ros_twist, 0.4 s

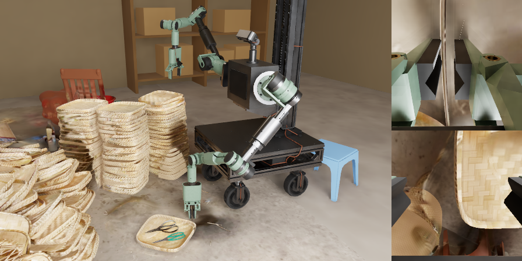R 250 -501 644, 0 -12 -99, 85 53 -6, 74. L 363 161 15, -1 0 -100, -97 26 1, 10. Camera 895 1678 1094, -32 -88 -34, -94 34 0

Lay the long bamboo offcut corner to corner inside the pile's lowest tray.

right_twist: {linear: {x: 0.000, y: 0.000, z: 0.000}, angular: {x: 0.00, y: 0.00, z: 0.00}}
right_gripper: {position: 0.075}
left_twist: {linear: {x: -0.031, y: -0.011, z: 0.005}, angular: {x: 0.00, y: 0.00, z: 0.00}}
left_gripper: {position: 0.000}
